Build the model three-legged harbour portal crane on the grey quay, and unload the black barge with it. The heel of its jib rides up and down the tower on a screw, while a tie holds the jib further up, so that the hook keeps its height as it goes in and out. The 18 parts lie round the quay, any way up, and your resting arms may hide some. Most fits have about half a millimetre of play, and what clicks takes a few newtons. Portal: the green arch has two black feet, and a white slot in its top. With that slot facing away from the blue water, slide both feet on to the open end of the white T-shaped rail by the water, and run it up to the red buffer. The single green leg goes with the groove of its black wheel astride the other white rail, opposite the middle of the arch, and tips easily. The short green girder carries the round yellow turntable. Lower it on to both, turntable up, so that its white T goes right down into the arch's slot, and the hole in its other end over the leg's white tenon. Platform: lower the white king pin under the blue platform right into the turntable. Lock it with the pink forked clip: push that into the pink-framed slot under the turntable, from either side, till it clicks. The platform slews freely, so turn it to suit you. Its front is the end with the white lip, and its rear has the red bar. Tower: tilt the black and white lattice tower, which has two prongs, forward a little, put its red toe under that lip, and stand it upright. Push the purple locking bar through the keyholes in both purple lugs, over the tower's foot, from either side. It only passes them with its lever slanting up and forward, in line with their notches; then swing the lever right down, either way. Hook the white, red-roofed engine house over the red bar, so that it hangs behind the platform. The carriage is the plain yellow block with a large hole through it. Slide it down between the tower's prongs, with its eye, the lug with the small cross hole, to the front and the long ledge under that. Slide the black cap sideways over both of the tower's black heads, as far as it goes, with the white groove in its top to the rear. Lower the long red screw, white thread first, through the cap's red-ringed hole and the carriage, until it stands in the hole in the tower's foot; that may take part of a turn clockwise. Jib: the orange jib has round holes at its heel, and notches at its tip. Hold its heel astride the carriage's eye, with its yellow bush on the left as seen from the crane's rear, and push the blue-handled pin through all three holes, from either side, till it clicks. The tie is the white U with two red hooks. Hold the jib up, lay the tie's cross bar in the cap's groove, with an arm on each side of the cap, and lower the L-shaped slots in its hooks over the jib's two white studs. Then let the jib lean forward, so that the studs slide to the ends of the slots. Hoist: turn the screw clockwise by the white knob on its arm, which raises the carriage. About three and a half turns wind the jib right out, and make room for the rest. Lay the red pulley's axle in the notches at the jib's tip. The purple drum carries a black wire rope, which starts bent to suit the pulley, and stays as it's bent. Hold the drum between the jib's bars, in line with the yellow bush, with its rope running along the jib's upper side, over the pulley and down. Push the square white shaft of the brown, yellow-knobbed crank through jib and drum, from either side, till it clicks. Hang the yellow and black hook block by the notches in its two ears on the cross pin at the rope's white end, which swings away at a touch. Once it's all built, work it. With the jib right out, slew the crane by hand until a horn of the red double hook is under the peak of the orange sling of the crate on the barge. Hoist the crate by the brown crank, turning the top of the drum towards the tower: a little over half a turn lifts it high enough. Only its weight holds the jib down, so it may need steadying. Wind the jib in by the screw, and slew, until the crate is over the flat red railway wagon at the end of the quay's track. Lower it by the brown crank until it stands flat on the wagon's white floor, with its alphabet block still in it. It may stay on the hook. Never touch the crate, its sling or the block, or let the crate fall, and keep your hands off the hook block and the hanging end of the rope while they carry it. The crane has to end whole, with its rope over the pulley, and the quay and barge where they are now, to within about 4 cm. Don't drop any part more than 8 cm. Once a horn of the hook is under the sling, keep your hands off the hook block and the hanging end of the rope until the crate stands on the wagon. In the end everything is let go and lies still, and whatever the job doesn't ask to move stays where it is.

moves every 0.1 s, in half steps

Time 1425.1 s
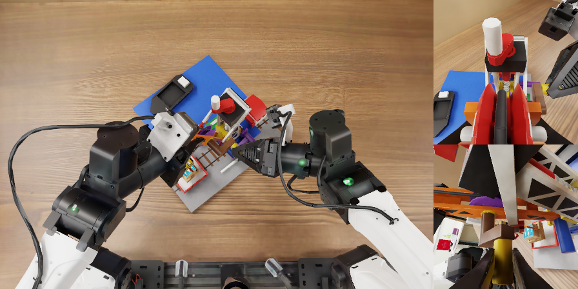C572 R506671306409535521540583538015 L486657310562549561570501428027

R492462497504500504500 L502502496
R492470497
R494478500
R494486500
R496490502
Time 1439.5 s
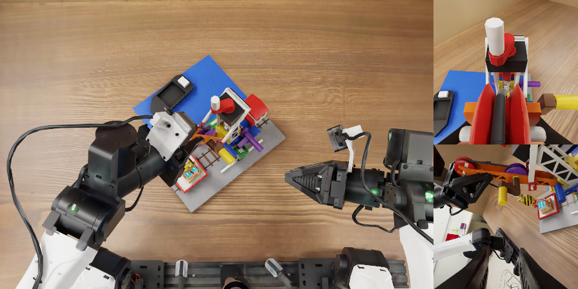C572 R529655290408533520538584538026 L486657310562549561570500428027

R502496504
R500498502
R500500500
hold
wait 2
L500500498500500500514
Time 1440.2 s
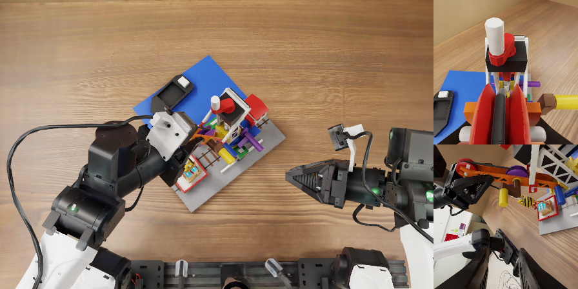C572 R529655290408533521538584539026 L485657310562549561570500429030

L502500498500502500507
L502500496500504500513
L507500492500506498509
L509498493500506498506
L509498491500508498500
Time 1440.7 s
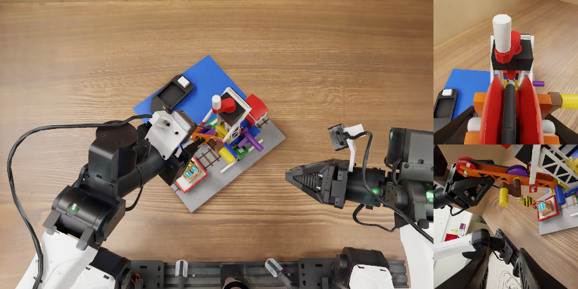C572 R529655290408533521538584539026 L485657311560550562571501430045

L507498492500506498500
L507498492500506498500
L507498492498506498512
L504500494500504498512
L502498496500502498506
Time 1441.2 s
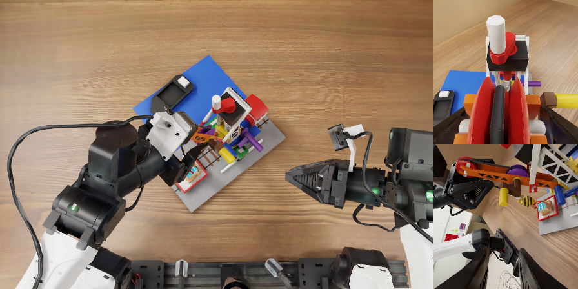C572 R529655290408533521538584539026 L486657310562549561570500428057

hold
hold
hold
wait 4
L492496493
L485490485
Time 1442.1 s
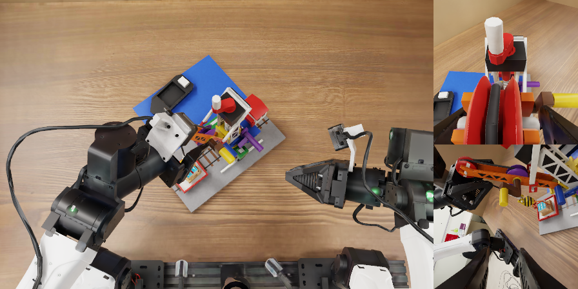C572 R529655290408533521538584538026 L485657309563549561569500428057

L479486479
L475482478
L474476476
L472466474
L468452470
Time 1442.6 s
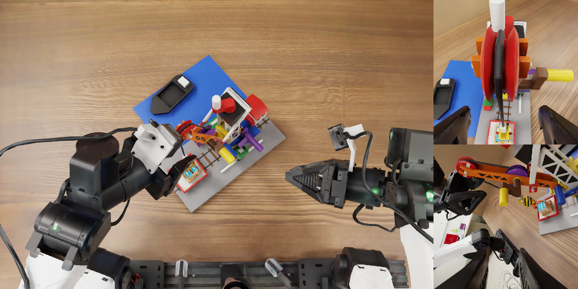C572 R529655290408533521538584538026 L479657303561552560571498429057

L466440468508504499500
L464432465510504499500
L464434465510506499500
L457440481512498497500
L456452495512492499500
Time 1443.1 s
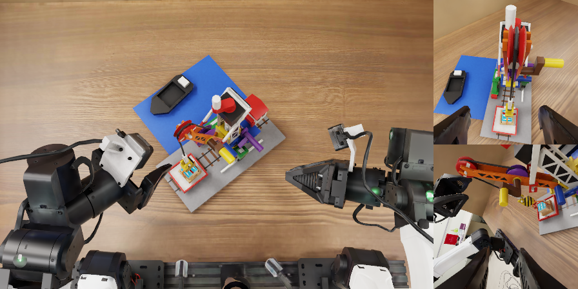C572 R529655290408533521538584538026 L468650298558551563574498433057

L460460499510490499500
L478466498510496499500
L482468501508496501500
L482470503506496500500
L478470504506494500500
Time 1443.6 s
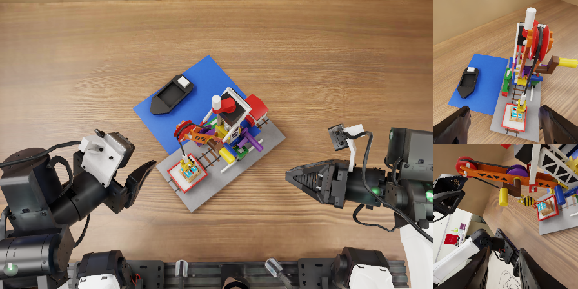C572 R529655290408533521538584538026 L462648298553550569579499439057

L480474505506494500500
L484478505504496500500
L486478505504496500500
L486478505504496500500
L483478507502494500500
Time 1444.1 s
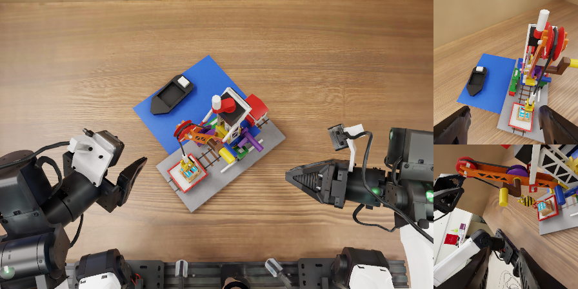C572 R529655290408533521538584538026 L458647299549549572582501443057

L490478505
L496480504
L498480502
L498482502
L498482502
L500480502
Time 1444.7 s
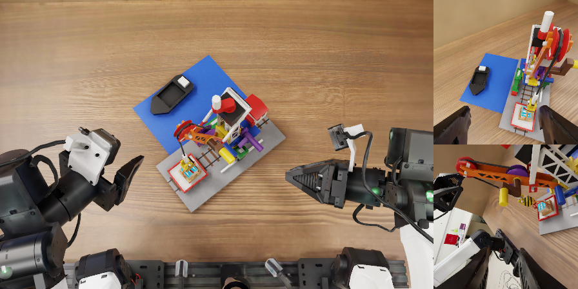C572 R529655290408533521538584538026 L457646299548549573583501444057

L500484502
L500492500
hold
hold
hold
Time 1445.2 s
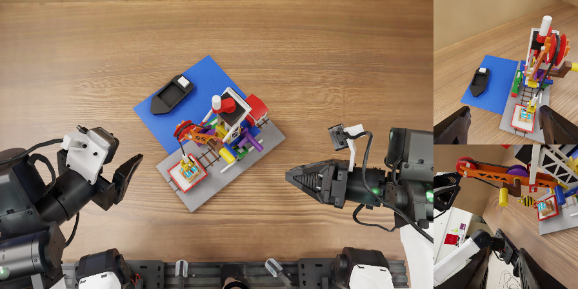C572 R529655290408533521538584538026 L457644300549549573583501444057

hold
hold
hold
hold
hold
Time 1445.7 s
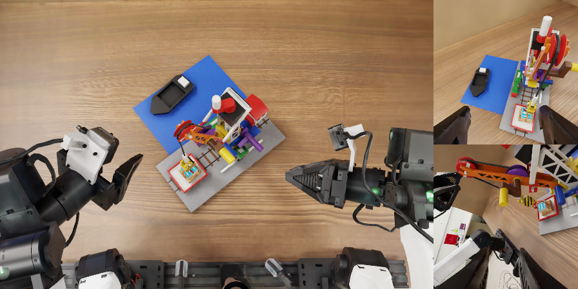C572 R529655290408533521538584538026 L457644300549549573583501444057

hold
hold
hold
hold
hold
